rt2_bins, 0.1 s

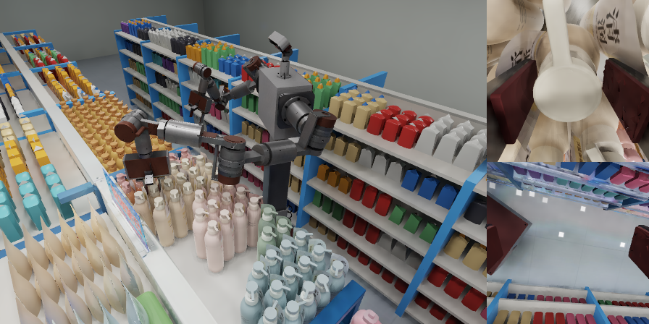R 405 -427 99, 29 3 -96, 60 -79 16, 84. L 636 382 210, 0 0 -100, 100 -4 0, 43. Base. Camera 504 1305 932, -19 -80 -56, -97 23 0

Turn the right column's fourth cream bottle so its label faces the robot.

0 128 128 128 128 128 128 0 128 129 130 129 129 129 127 128 128 128
